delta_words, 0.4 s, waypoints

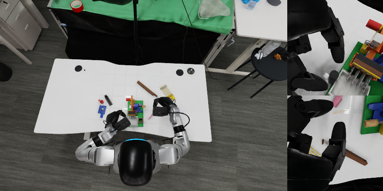R 78 1000 283, -42 87 -25, -45 4 89, 24, tips 4 70 133, 2 102 128, -42 45 65. L -132 1026 220, 47 88 1, 6 -1 -100, 38, tips 13 -61 128, 11 -107 133, -36 -43 61. Camera 1091, 0 93 36, 100 0 0

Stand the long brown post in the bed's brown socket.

R right 14 up 1 away 51 tipaway 2 cw 27 tipright 2 close 3t500500500i500500500 L right 0 open 6t500500500i500500500m500500500
